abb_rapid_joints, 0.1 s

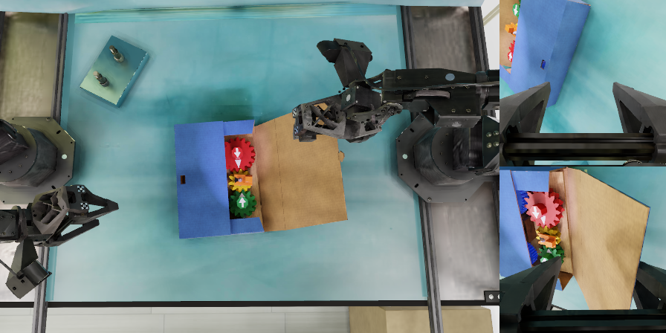R joints -6 -20 36 6 53 77, 16 -153 177, -3 35 -94, 6 -94 -35, 61. L joints -57 -32 54 42 55 -12, -132 246 159, 5 -61 -79, -40 71 -58, 64. Camera -160 -29 823, 18 0 -98, 0 -100 0
T_ROB_R: MoveAbsJ [-6.2,-19.6,35.9,5.6,53.2,77.1], vmax, fine, tool0;
T_ROB_R: g_MoveTo 61.2;
T_ROB_L: MoveAbsJ [-56.9,-31.8,53.9,41.6,55.0,-12.1], vmax, fine, tool0;
T_ROB_L: g_MoveTo 63.6;

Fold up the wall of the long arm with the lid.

T_ROB_R: MoveAbsJ [-5.3,-15.3,29.5,4.9,54.4,78.4], vmax, fine, tool0;
T_ROB_R: g_MoveTo 60.6;
T_ROB_L: g_MoveTo 63.8;
